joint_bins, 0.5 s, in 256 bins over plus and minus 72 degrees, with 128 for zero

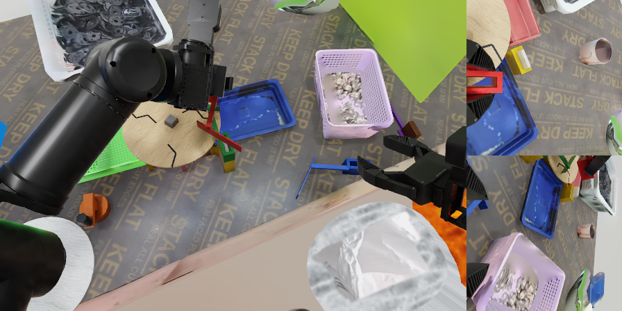R joints -16 -121 74 -143 -73 -31 -19, 345 -343 135, 84 23 -50, 27 -96 0, 73. L joints -85 9 -71 -68 113 57 50, 598 -91 162, 52 -29 -80, -50 -87 -1, 26. Camera 169 21 705, 41 -15 -90, -34 -94 0

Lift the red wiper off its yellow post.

128 128 128 128 128 128 128 199 141 126 123 103 124 124 130 0
